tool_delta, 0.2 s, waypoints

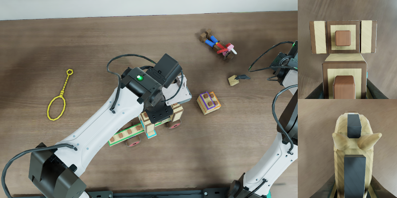R 535 856 469, 43 70 56, 79 0 -61, 24. L 36 715 236, 23 97 9, 41 -1 -91, 31. Camera 896, 0 94 35, 100 0 0

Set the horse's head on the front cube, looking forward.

R500500500500500500476 L500498507499497500469
